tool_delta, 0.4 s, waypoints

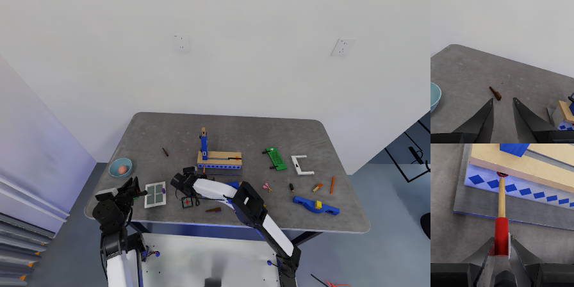R -52 837 456, 27 67 69, 94 -34 -3, 12. L -321 653 344, -1 18 98, 96 -28 6, 19. Camera 890, 1 77 64, 100 -1 0

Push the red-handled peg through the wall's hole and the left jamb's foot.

R508501507499500500488 L500500500500500500501
